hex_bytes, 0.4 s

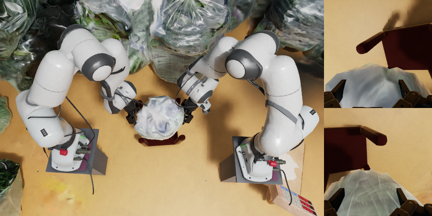R 125 1259 497, -43 84 -33, 11 -31 -94, 88. L -136 1273 496, 35 89 -30, 17 25 95, 88. Camera 1648, 1 91 41, 100 -1 0

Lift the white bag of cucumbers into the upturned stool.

93154D7B382085A7D900E954A8A7F47C683E7DA011
